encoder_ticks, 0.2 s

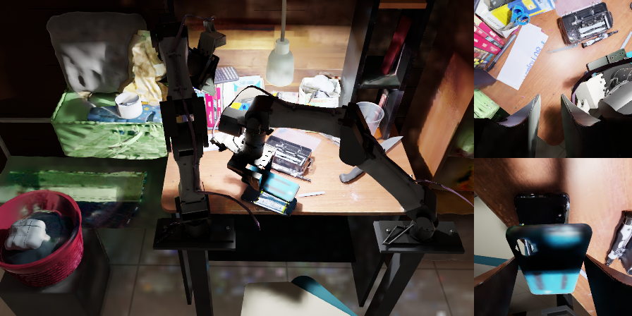R joints 71 143 137 -79 1 6, 152 131 77, 5 8 -100, 90 -43 1, 78. L joints 12 83 97 -82 41 49, 285 278 297, 41 -58 -70, -74 -66 12, 24. Camera -697 184 1033, 70 1 -72, 2 -100 0
2855,3671,3602,1153,2059,2116,78,2186,2995,3152,1114,2517,2607,24

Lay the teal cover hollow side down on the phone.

2860,3692,3599,1152,2062,2128,67,2186,2995,3152,1114,2517,2607,24
